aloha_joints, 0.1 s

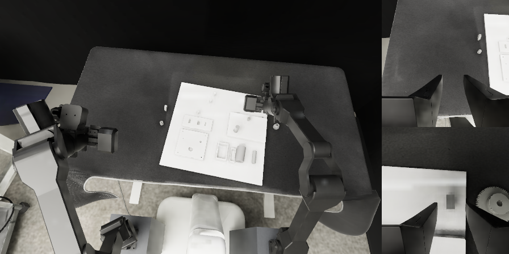R joints 6 117 87 -25 5 7, 517 -212 64, 57 -3 -82, -5 -100 1, 32. L joints 31 67 78 -67 21 27, 266 337 262, 63 -4 -77, -5 -100 1, 24. Camera 19 55 854, 43 2 -90, 8 -100 2
[0.538, 1.167, 1.360, -1.168, 0.369, 0.474, 0.28, 0.105, 2.049, 1.515, -0.436, 0.092, 0.123, 0.38]

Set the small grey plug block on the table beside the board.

[0.538, 1.167, 1.360, -1.168, 0.369, 0.474, 0.29, 0.101, 2.063, 1.502, -0.405, 0.086, 0.120, 0.38]
